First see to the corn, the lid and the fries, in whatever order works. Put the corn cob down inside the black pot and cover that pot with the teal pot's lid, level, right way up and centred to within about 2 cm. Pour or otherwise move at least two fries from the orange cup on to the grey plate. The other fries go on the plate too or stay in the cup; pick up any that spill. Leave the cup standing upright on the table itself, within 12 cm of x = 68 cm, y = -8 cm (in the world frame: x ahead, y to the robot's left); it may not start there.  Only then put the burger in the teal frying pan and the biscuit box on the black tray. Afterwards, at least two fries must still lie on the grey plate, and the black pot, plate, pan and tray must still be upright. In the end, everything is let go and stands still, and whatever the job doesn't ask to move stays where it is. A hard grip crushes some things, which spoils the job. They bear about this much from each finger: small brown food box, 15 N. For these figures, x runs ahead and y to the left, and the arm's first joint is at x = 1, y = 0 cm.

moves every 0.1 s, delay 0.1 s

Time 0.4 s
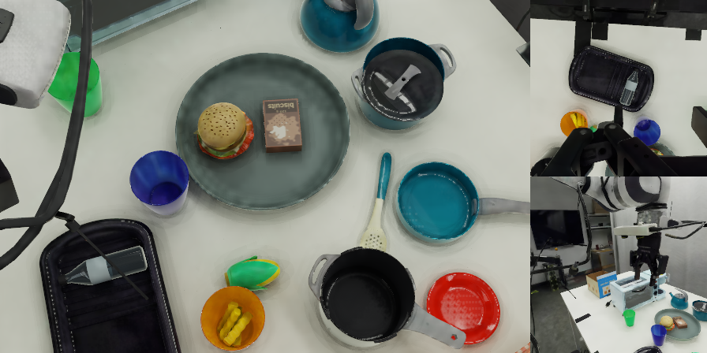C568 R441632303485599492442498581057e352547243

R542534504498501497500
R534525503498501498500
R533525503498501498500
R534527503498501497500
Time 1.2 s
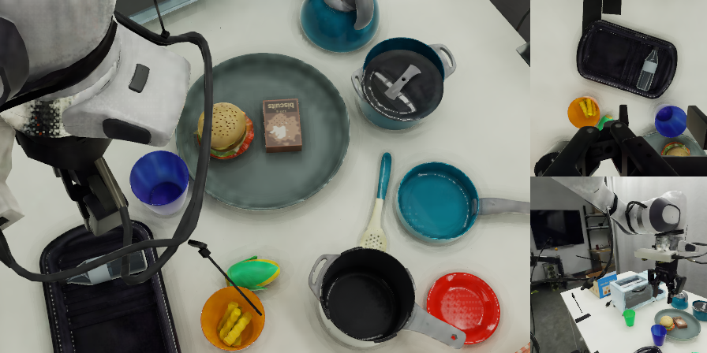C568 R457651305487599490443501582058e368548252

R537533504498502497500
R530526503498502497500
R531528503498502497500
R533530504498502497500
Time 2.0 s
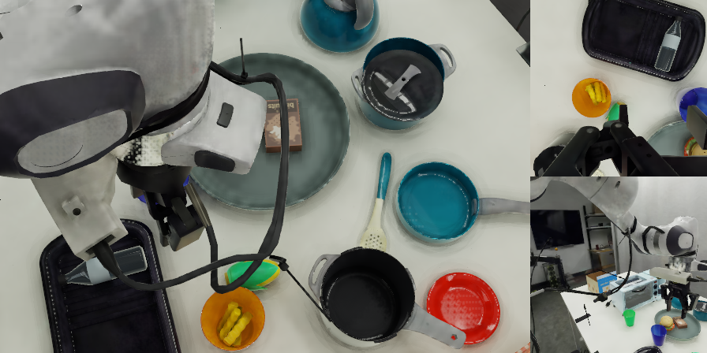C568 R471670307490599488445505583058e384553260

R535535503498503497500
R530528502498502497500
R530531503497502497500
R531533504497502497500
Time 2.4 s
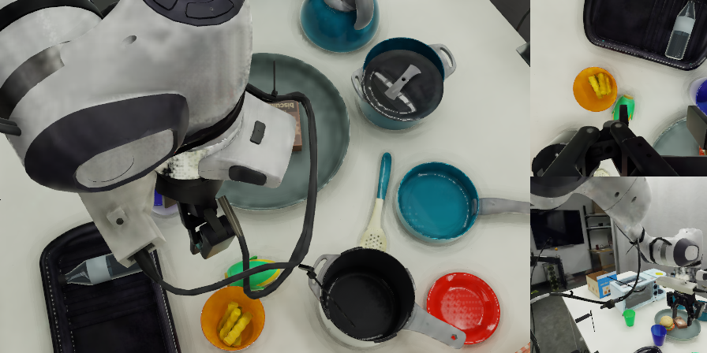C568 R477679307491599486446507584058e392557264

R534536505498502496500
R529529503498502497500
R529532503498502497500
R530534503498502497500
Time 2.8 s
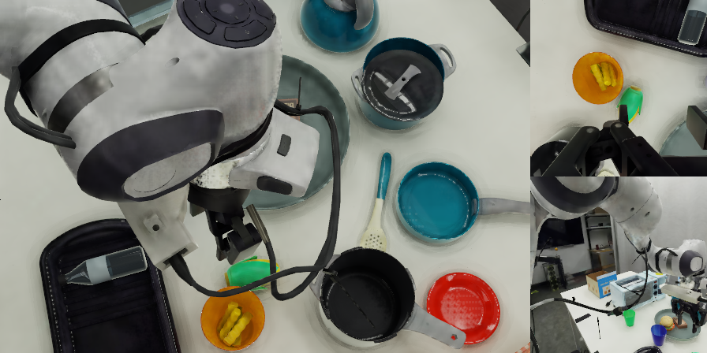C568 R483689308492599485447509584058e399563268

R531536503498502496500
R527531502498502496500
R524530502498502497500
R520526502498502497500
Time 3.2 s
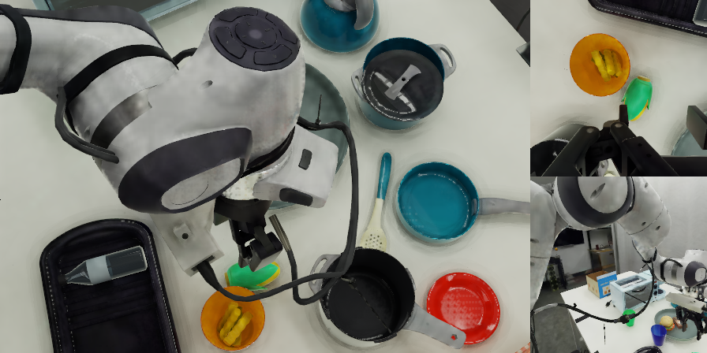C568 R489699309493598484448510585058e405568272

R518522502498502497500
R517519501499501497500
R515515501499501497500
R514512500499501497500
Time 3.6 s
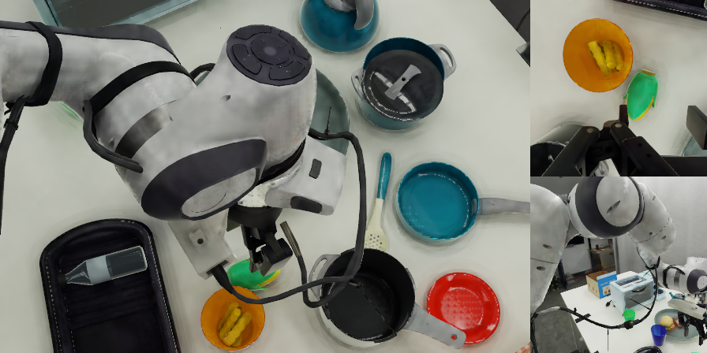C568 R492705309494598483449511585058e409573274

R512510500499501497500
R512509500499501497500
R511509500499501497500
R511509500498501497500
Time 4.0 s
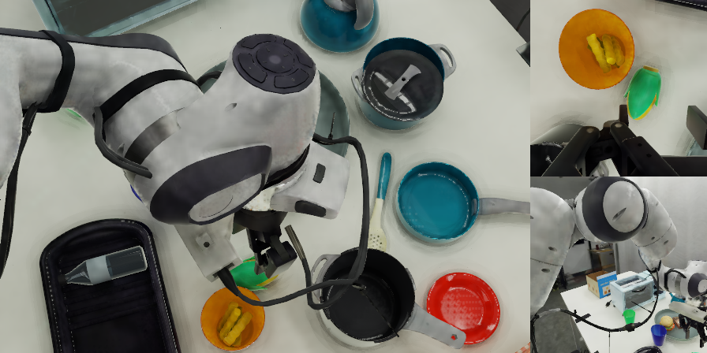C568 R493708309494598483449511585058e411575274

R510507499498501497500
R510505500
R509502500
R508500500
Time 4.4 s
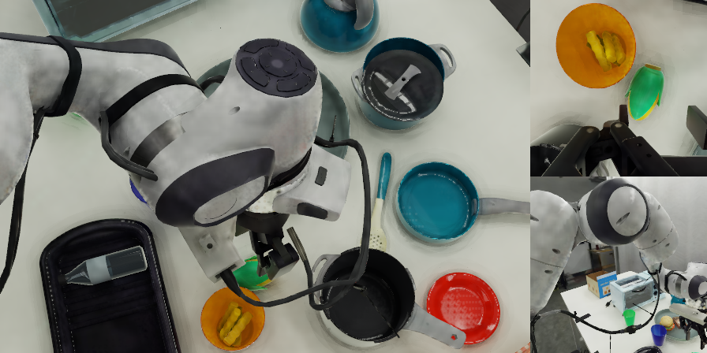C568 R493710309494598483449512585058e412576275

R507499499
R507499499
R506500500
R505500500
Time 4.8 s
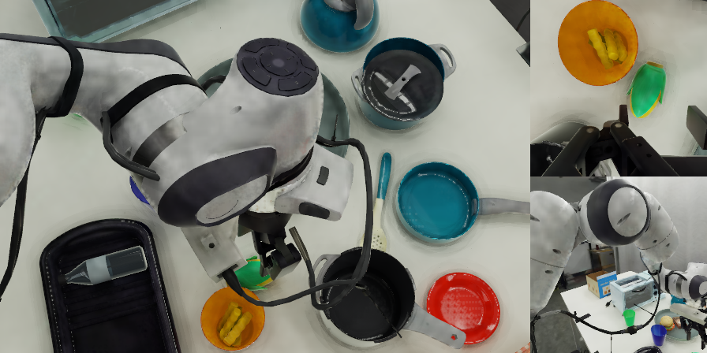C568 R494710309495598482450513586058e412576275

R504501500
R503501500
hold
hold
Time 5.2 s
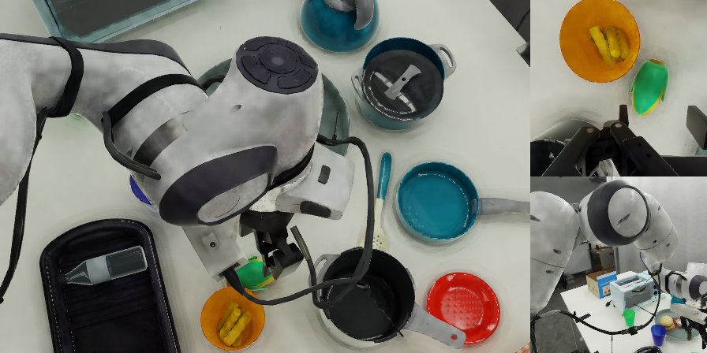C568 R495710309496598482450514586058e412577276

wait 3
R499511498499500502500
R498523496498499504500
R498522496498499504500
R498526495498499504500
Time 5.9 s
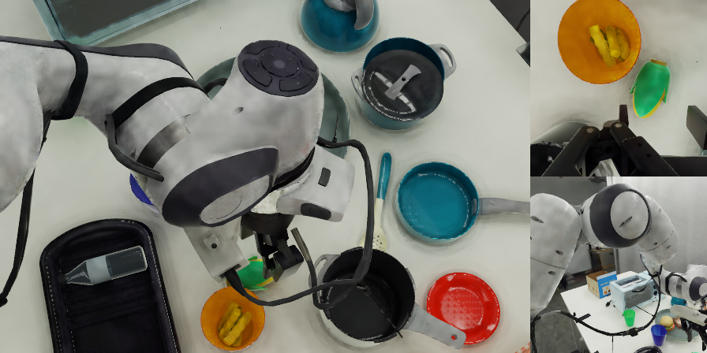C568 R495714309495598480450515585058e413579276

R499524495499499503500
R499521495499499503500
R500516496
R501513497
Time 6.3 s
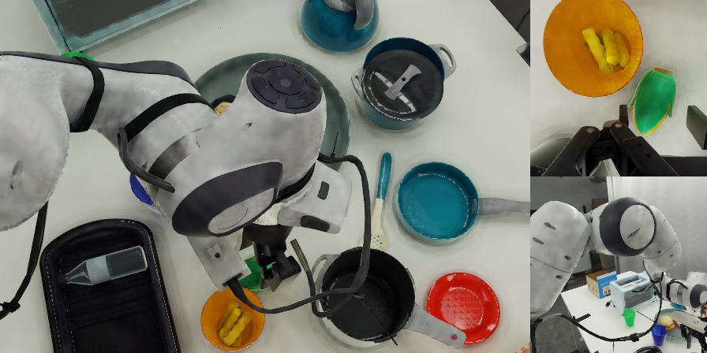C568 R494721307492597479450515585058e416583278

R501511498
R501510498
R501509498
R500509497
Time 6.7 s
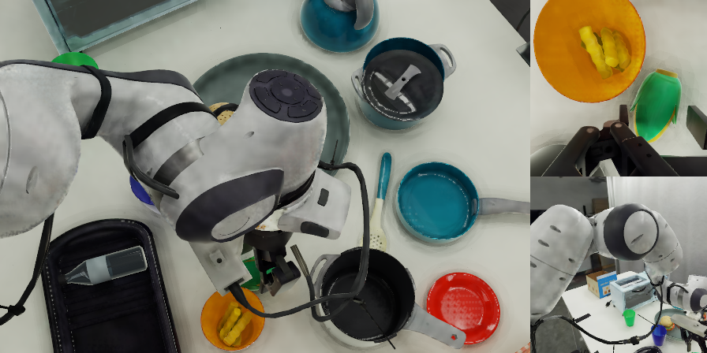C568 R494724307492597478450515585058e417585278

R500510497
R500508497
R500505498
R501502499
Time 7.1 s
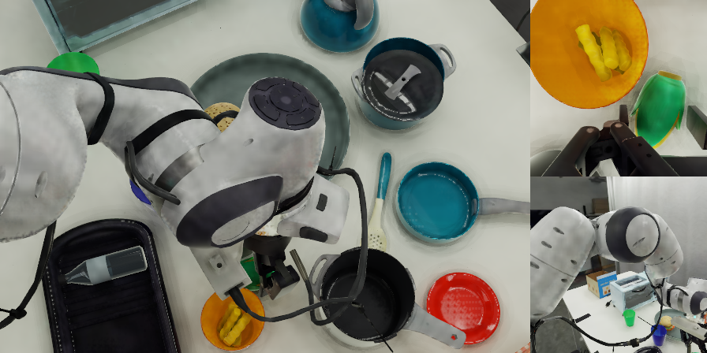C568 R494727306492597478450515585058e418586279

R501500499501498501460
R501500499501498501460
R500500499501499501460
R500500499501499501460
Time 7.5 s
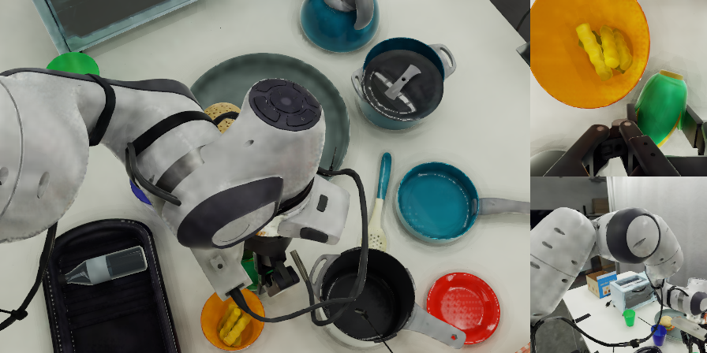C568 R494727306493597478450515585037e418586279

R499501499501499501463
R498501500501499501465
R497501501501499501465
R497501502501500501465
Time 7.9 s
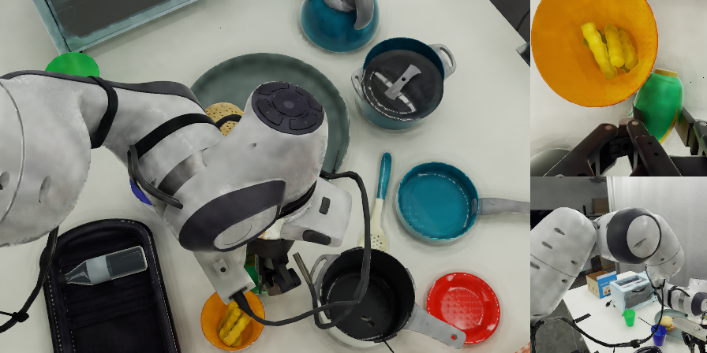C568 R495727305492597479449515585035e418586278

R497501502
R497501502
R498501502
R498500501
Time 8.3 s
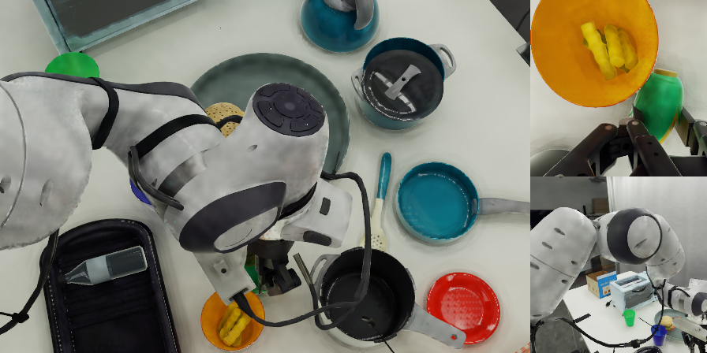C568 R494727306492597479448514584034e418586278

R498500501
R498500501
R498500501
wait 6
R500487502
R501474505
R502454509
R504435510
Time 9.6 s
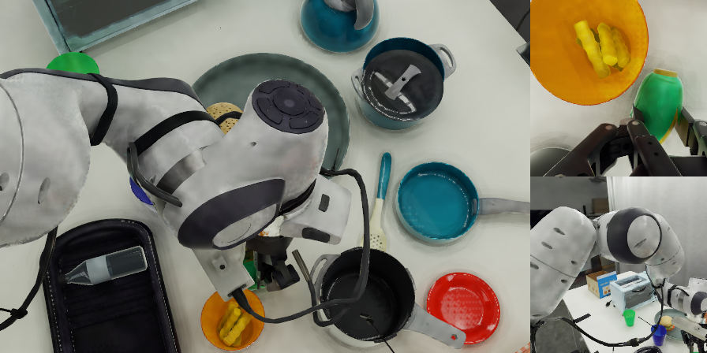C568 R494725308492598480449513585034e417584277

R516426505502495500490
R526425499505491499490
R535441489506489499490
R541458481507488500490
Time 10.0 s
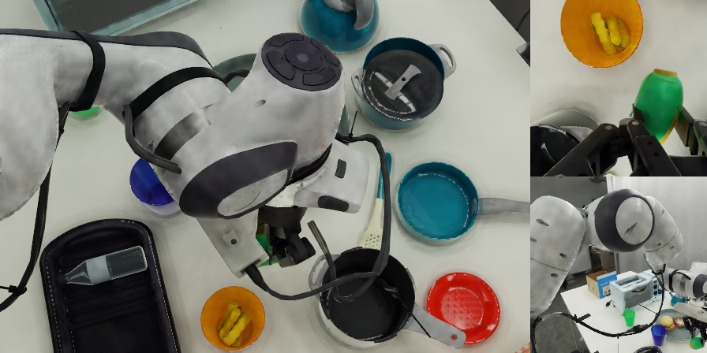C568 R500706310495599485444510582034e414579274

R541473478506489500490
R543483479506488500490
R543488482506488500490
R542491486505489500490
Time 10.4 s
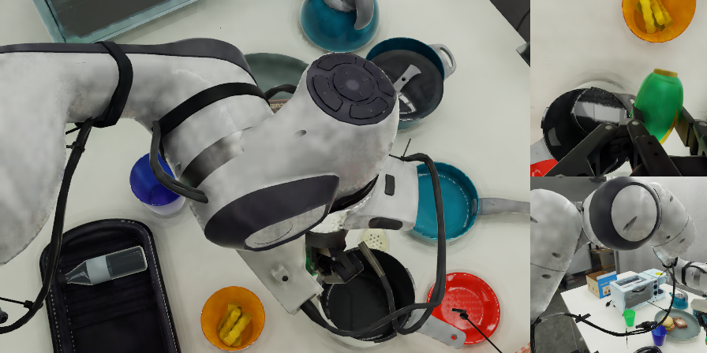C568 R511699303497600492435504576034e416578269

R535494491504491500490
R531498493503493500490
R527501495503493500490
R524502495502494499490
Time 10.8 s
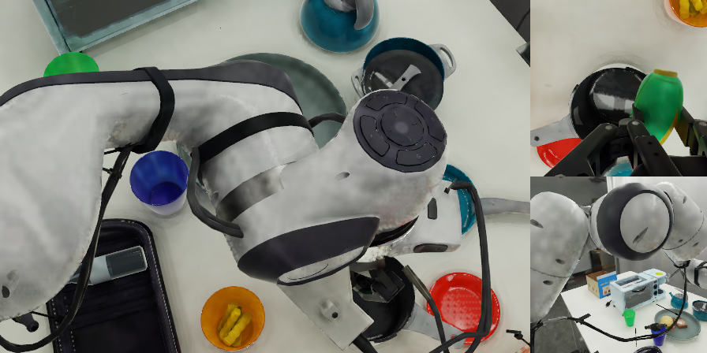C568 R520699300498600496429501571034e420581265

R522501495502494499490
R520500495501495499490
R519499496501496499490
R518499497501496499490
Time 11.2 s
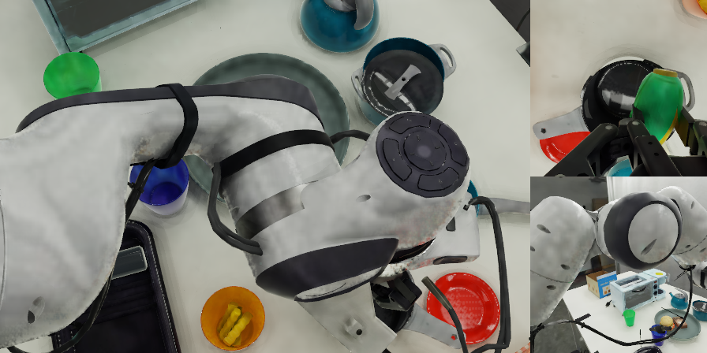C568 R523700298499600498426500568034e422583264

R517499497501497499490
R517499496501497499490
R515499497501497499490
R513498498
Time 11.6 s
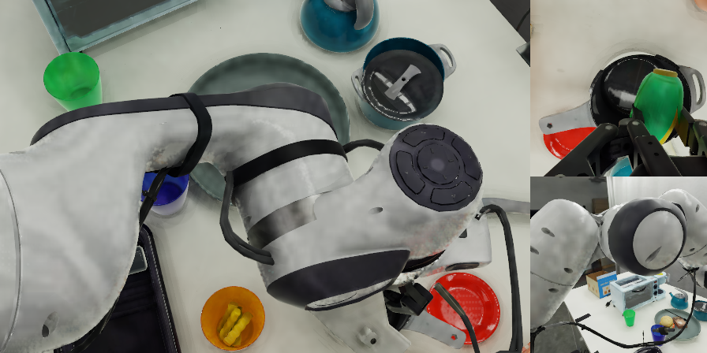C568 R526701297499600500425500566034e423585263

R510497499
R509497499
R508496499
R507496499
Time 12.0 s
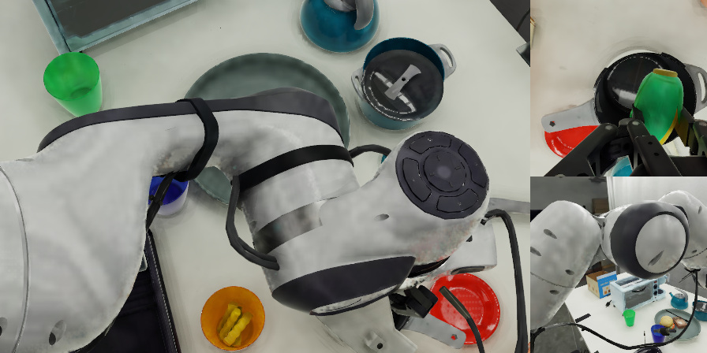C568 R527701297500600500424500565034e424586263

R506497499
R504498498
R501499498
hold
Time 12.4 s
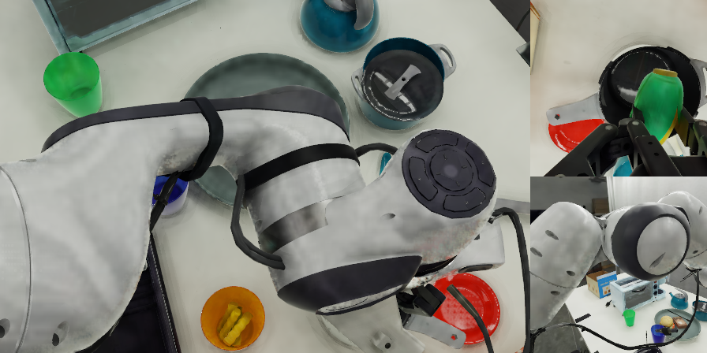C568 R529700297500600501424500565034e424586263

hold
hold
hold
hold
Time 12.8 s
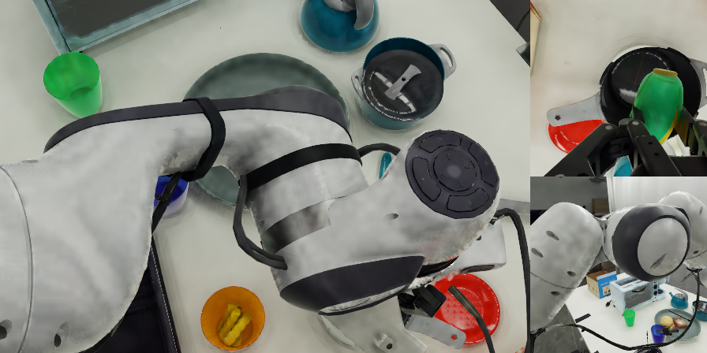C568 R529700297500600500424500565034e425587263

R499513499
R499526498
R500526498
R502530498
R505528499
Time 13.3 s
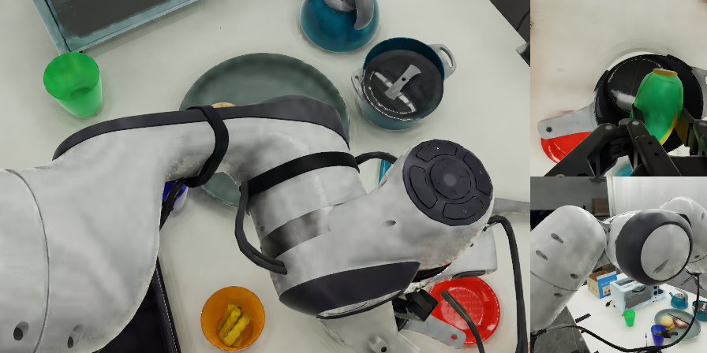C568 R527707296497600500424498565034e426589263

R506526499
R507521499500500497490
R508518499500500497490
R508515500500500497490
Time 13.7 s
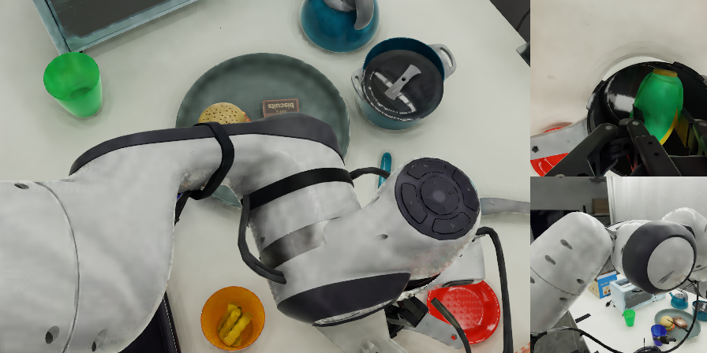C568 R526714296497600500424498565034e427592264

R508513500500500496490
R508512500500500496490
R507511500500500497490
R507511499500500497490
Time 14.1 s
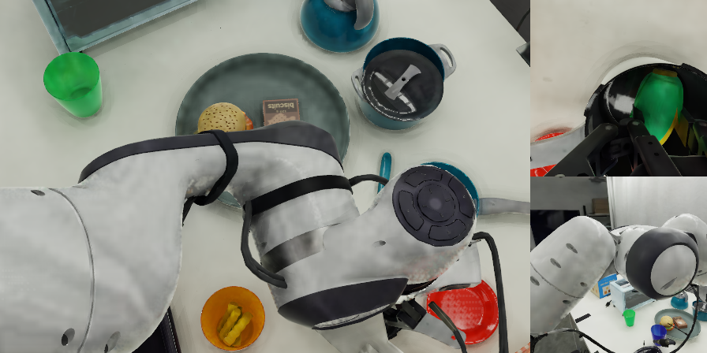C568 R526717296497600500424497565034e428595264

R507510499500500497490
R507508499500500496490
R507505499500500496490
R507503499500500496490
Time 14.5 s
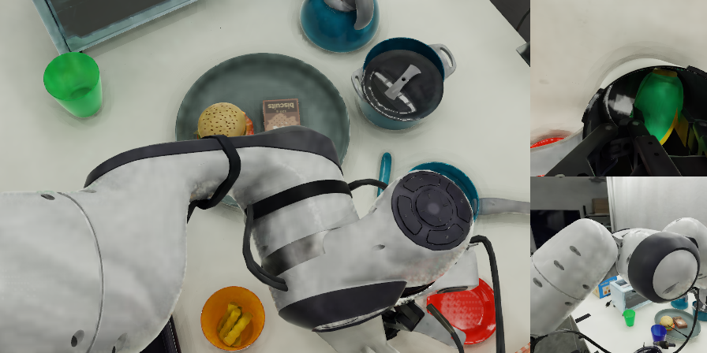C568 R527719296497600500424497565034e429596264

R506501499500500497490
R506501499500500497490
R506501499500500497490
R505501499
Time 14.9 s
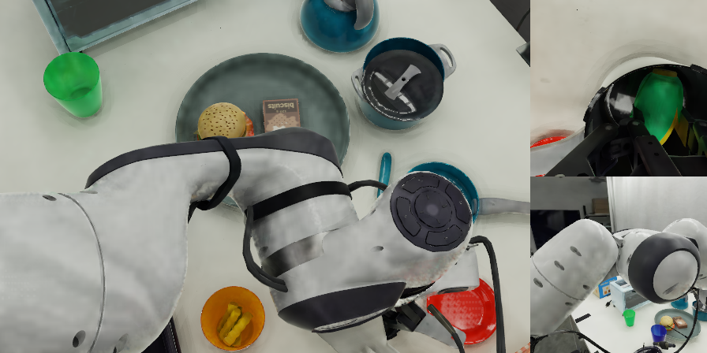C568 R528719296498600501424498565034e429596264

R502502499
hold
hold
hold
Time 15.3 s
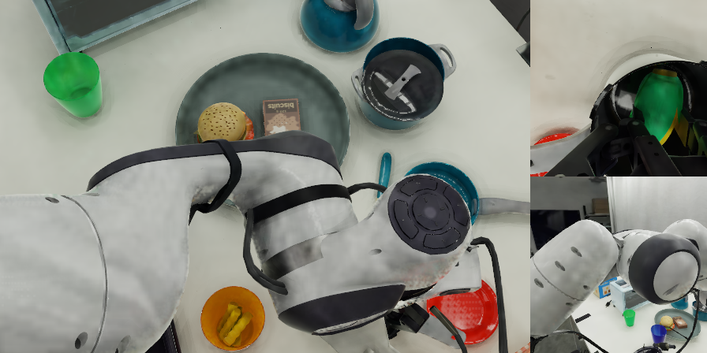C568 R529720296500600501424499565034e429596264

hold
R498499500
R498499500
R498499500
R498499500
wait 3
R499498500
R499498500500500500514
R499498500500500500507
R499498500500500500507
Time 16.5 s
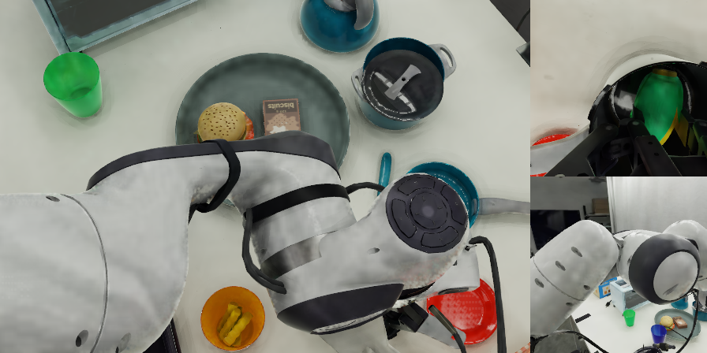C568 R528720296500600500424500565039e429596264

R499498500
hold
hold
hold
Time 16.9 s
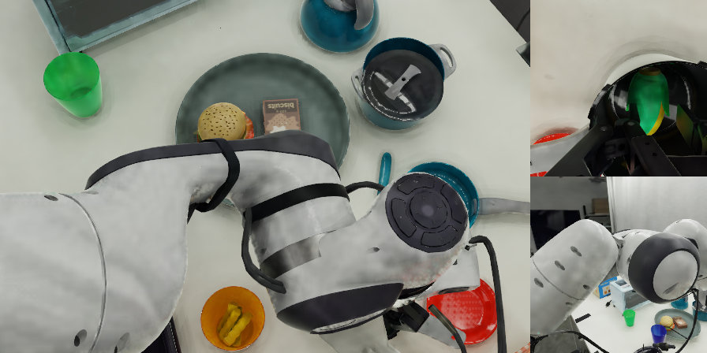C568 R528720296500600500424500565040e429596264

hold
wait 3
R501484500
R501467500
R501450509502500498500
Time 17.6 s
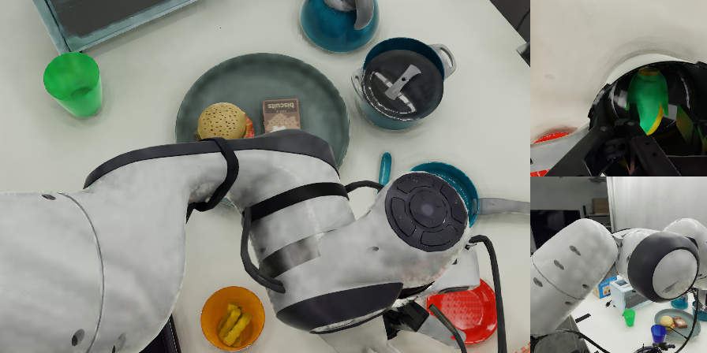C568 R529717296501600501424500565040e428594264

R500439518503500498500
R497447530505501498500
R495461540507501498500
R495475546508502499500
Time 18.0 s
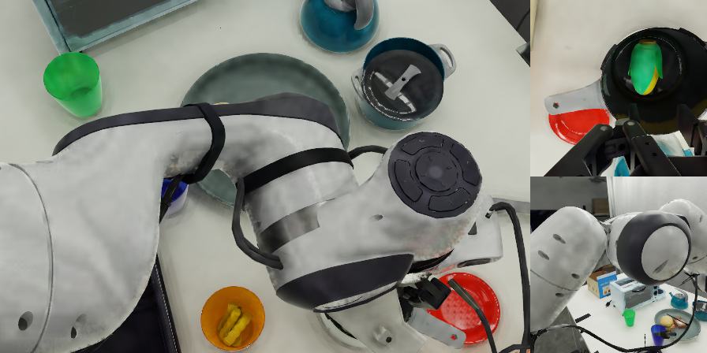C568 R532700303508600504423504564040e425588265

R495489535506502500500
R500493536507502499500
R505493540508502497500
R508491546509502496500
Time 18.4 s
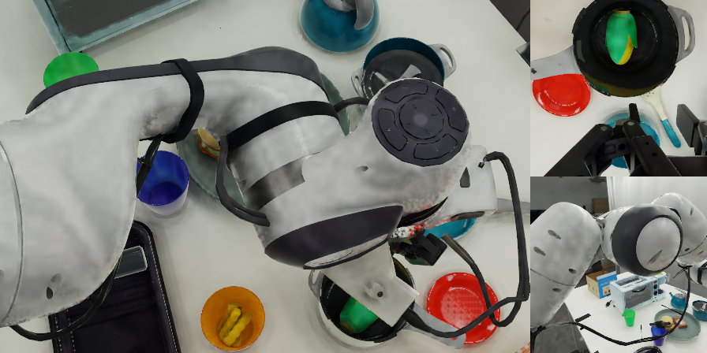C568 R531697313510599508423503564040e423586267

R508493538508502497500
R509493541508502497500
R512493544509502497500
R514492550510503496500
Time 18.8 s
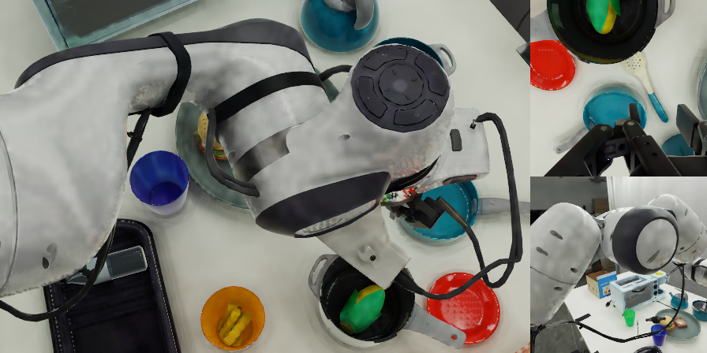C568 R532693324515598513423503564040e422586269

R513496541508503497500
R514499543508502497500
R516500546509502497500
R518499552510502496500
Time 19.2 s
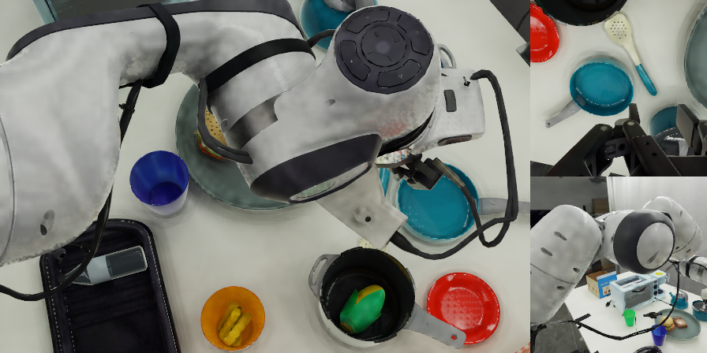C568 R534690335520596518424503565040e422587272

R516501542508502497500
R516502544509502497500
R517502546509503497500
R518501549510503497500
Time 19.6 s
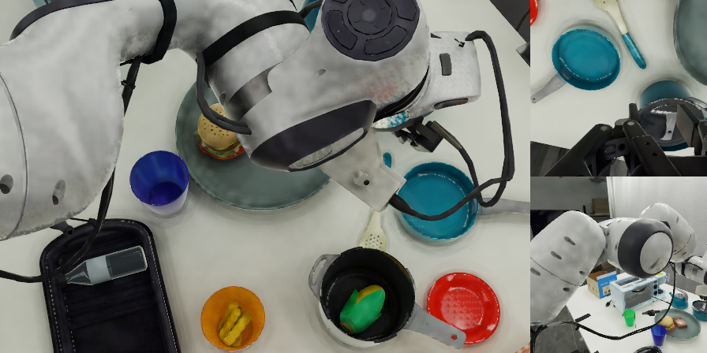C568 R536689346524594524424503565040e422591276

R516502542509502498500
R516505538508502498500
R516506533508502498500
R516507529507503498500
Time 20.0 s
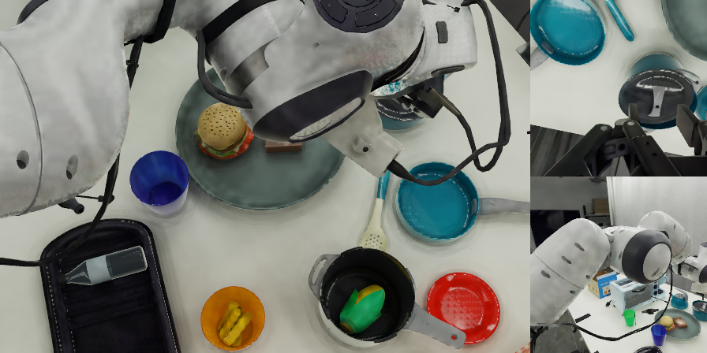C568 R538688357528592528424503565040e423595279

R515507527507502499500
R514507523506502499500
R513506520506502500500
R512506518506502500500
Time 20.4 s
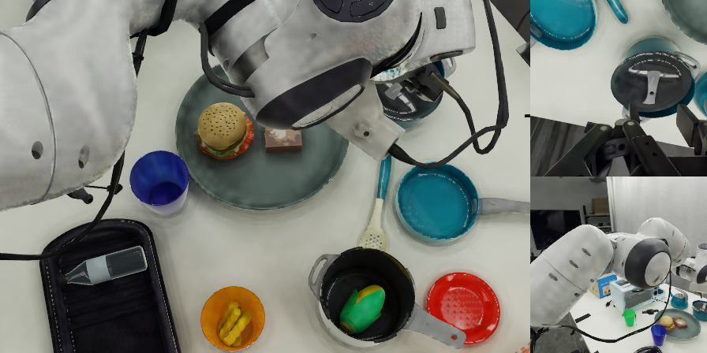C568 R540689362530590530424503565040e424599281

R512506517505502500500
R511506517505502500500
R511506516505502500500
R510506513505502500500
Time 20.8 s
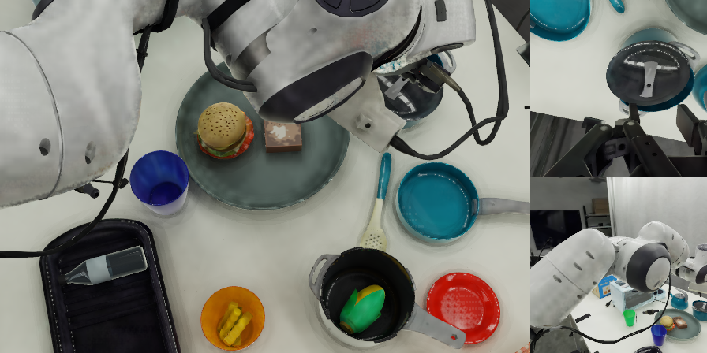C568 R540689365531590532424503565040e424602282

R510506510504502501500
R509506507504503501500
R509505506504503501500
R508505505504502501500
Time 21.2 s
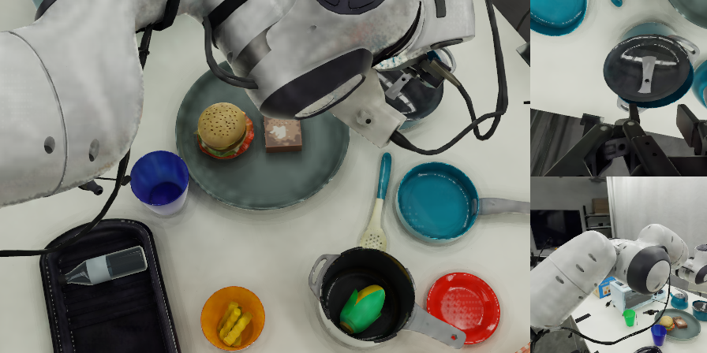C568 R541689366532589533425503566040e425603283

R507505505503502501500
R507504505503502501500
R507500504
R506496503
